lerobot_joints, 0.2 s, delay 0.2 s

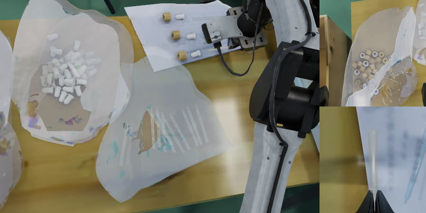R joints -12 148 137 -71 -3 -115, 519 -354 30, 14 3 -99, 96 22 15, 5. L joints 13 77 99 -83 7 11, 279 291 314, 50 -1 -87, -1 -100 0, 98. Camera 9 -5 707, 44 -20 -88, -9 -98 18
{"right_j1.pos": -12.2, "right_j2.pos": 148.1, "right_j3.pos": 137.2, "right_j4.pos": -71.3, "right_j5.pos": -3.3, "right_j6.pos": -115.0, "right_grip.pos": 5, "left_j1.pos": 12.8, "left_j2.pos": 77.0, "left_j3.pos": 99.3, "left_j4.pos": -83.3, "left_j5.pos": 6.6, "left_j6.pos": 11.3, "left_grip.pos": 100}

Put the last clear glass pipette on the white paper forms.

{"right_j1.pos": -11.8, "right_j2.pos": 148.3, "right_j3.pos": 136.5, "right_j4.pos": -70.8, "right_j5.pos": -3.6, "right_j6.pos": -114.8, "right_grip.pos": 1, "left_j1.pos": 12.8, "left_j2.pos": 77.0, "left_j3.pos": 99.3, "left_j4.pos": -83.3, "left_j5.pos": 6.6, "left_j6.pos": 11.3, "left_grip.pos": 100}
